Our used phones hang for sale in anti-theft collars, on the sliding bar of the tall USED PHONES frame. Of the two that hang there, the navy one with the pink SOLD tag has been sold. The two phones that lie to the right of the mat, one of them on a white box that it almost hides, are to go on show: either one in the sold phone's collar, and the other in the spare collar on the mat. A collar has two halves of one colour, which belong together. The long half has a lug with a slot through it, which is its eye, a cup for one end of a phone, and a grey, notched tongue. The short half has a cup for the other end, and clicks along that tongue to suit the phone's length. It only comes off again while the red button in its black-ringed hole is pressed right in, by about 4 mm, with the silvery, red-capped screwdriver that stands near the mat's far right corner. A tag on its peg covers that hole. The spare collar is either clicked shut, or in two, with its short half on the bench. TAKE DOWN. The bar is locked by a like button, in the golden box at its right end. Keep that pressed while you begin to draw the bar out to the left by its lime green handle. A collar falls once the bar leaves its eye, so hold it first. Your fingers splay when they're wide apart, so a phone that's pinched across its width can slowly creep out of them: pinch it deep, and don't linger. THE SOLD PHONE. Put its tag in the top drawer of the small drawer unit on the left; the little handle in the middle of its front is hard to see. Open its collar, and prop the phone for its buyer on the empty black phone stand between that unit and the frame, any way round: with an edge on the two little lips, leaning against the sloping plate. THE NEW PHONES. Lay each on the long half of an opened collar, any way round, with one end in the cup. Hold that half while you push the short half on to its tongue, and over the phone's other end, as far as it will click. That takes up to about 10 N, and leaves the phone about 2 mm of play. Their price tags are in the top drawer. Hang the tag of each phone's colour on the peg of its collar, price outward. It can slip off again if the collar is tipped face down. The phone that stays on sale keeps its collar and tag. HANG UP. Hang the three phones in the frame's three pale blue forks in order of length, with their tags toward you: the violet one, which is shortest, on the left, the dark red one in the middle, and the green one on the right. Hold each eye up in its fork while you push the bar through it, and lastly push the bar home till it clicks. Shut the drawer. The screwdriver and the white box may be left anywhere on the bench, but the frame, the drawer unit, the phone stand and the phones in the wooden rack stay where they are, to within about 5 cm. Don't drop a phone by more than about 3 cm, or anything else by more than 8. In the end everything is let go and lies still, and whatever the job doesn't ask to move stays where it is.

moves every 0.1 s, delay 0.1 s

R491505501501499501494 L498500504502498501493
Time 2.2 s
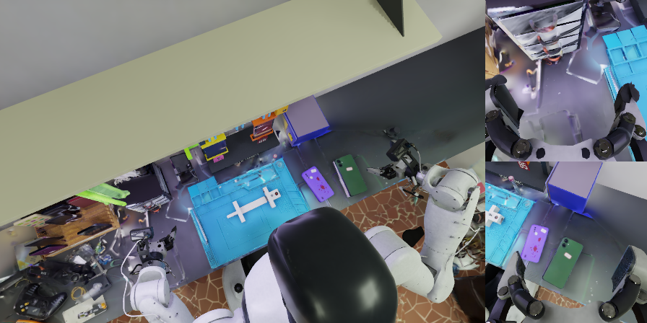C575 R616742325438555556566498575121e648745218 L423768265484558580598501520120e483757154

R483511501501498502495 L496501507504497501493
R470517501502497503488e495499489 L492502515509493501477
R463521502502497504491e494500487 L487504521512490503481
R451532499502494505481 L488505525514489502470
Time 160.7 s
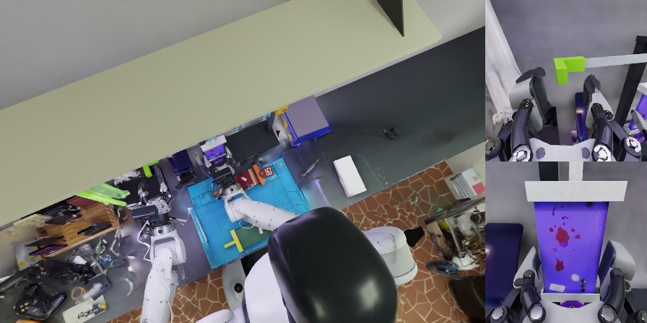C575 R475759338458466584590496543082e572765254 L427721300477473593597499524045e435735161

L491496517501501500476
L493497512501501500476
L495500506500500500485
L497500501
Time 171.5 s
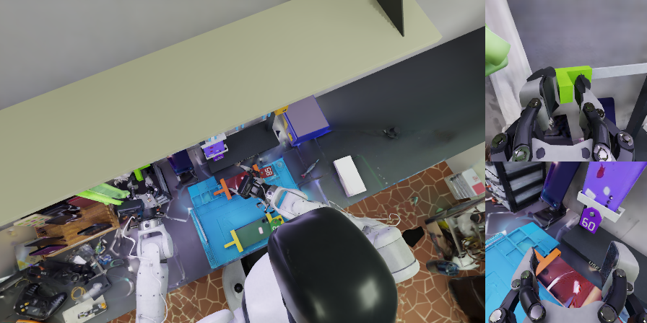C575 R490771312412527540537483592089e618766254 L418720303477472593597499523022e435738164

R507516505498483476500
R507515507498483475500
R507516506498482475500
R506516506498482476500e472488536
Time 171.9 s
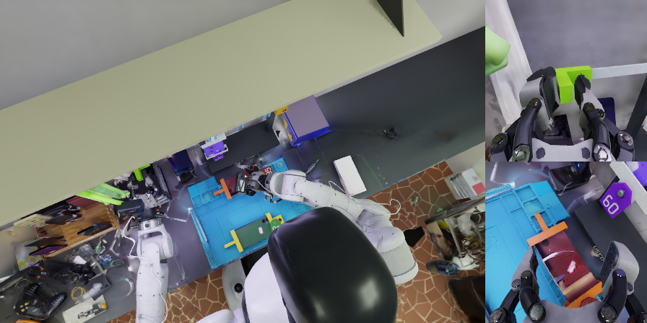C575 R493780310420559514504481598089e615762269 L418720303477472593597499523022e435738164

R505516505498483476500e468485536
R504517504497483476500
R504517504497482475500
R504514505498485479500
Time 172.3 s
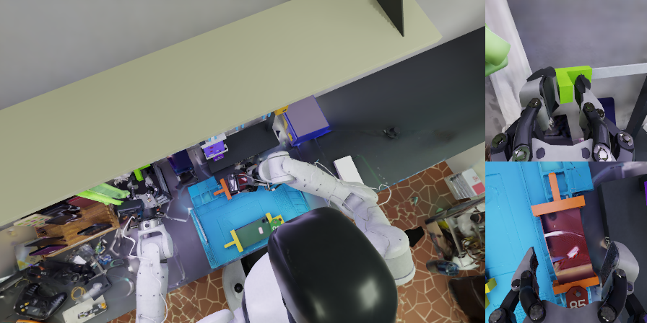C575 R496790309446584492472491595089e603755284 L418720303477472593597499523022e435738164

R502510504499488484500e478472530
R502508503499491488500e486472526
R504507506500493490500
R503504504500497494500
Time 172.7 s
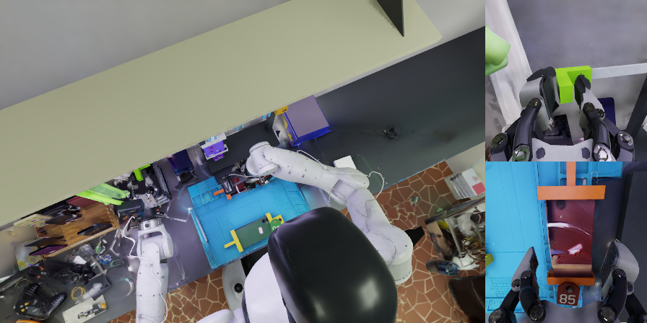C575 R497795309467593482455501589089e594746294 L418720303477472593597499523022e435738164

R501501502e499493505
hold
R501501502
hold
